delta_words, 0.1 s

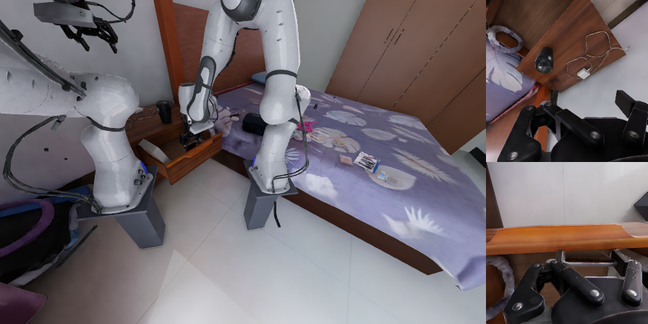R -235 567 752, -3 100 -1, -58 -3 -81, 79. L -547 141 753, -9 87 48, -97 2 -23, 88. Camera 538, 8 65 75, 99 -12 0

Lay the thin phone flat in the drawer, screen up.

R left 15 up 11 away 5 tipnear 2 cw 7 tipleft 2 close 40
